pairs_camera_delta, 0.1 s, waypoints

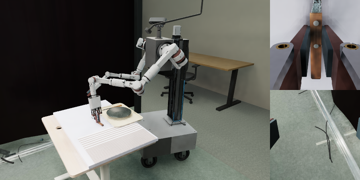R -531 50 2228, -72 69 3, -28 -33 90, 78. L -287 236 1548, 11 97 23, 77 -23 60, 12. Base. Head 45 49. Camera 773, 0 -94 -34

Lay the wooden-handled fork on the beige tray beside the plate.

R: position x=+0 y=+0 z=+0 rotation rx=+0.1 ry=+0.0 rz=+0.1 | L: position x=+0 y=-1 z=+0 rotation rx=+0.0 ry=+0.0 rz=+0.1 grip=-12 | head pan=-1.0 tilt=+0.0
